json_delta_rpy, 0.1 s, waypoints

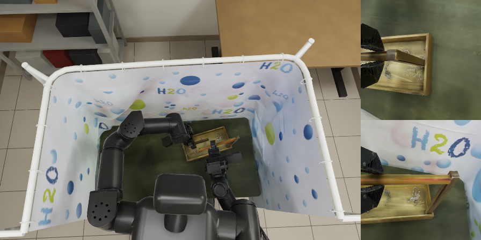R 369 -176 234, 60 -6 -80, -77 -30 -56, 17. L 387 -70 136, -4 -32 -95, 92 35 -15, 16. Camera 71 -1 1506, 32 2 -95, 8 -100 1

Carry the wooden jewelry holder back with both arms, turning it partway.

{"right": {"position": {"x": 0.0, "y": -0.1, "z": 13.6}, "rotation": {"roll": 0.0, "pitch": 0.0, "yaw": -0.4}, "grip": 0.03}, "left": {"position": {"x": 0.4, "y": 0.3, "z": 13.5}, "rotation": {"roll": 0.0, "pitch": -0.1, "yaw": -0.1}, "grip": 0.02}}
